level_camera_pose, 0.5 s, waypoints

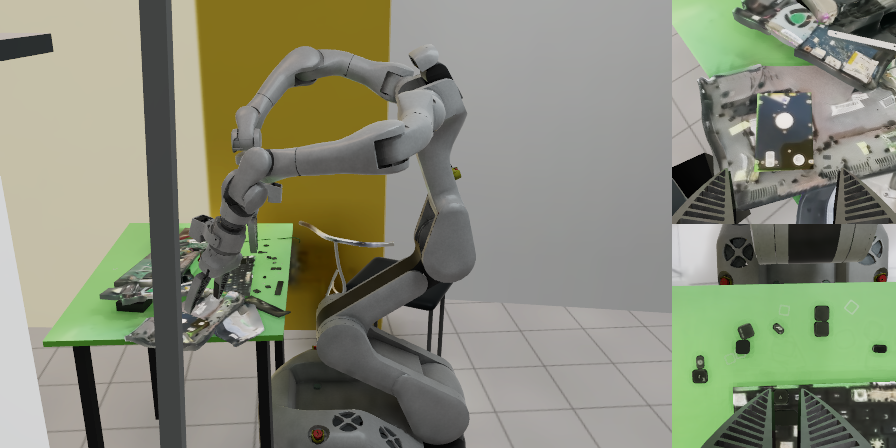R -253 764 1887, 1 100 1, 2 1 -100, 20. L -321 723 1439, -36 91 22, 55 2 84, 86. Base. Camera 822, 0 34 94, 100 0 0
R437691722501600501502501400020 L420681610464591522555502584086 B500500500

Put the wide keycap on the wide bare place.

R440689690499600500449499414019 L420681610464591522555502584088
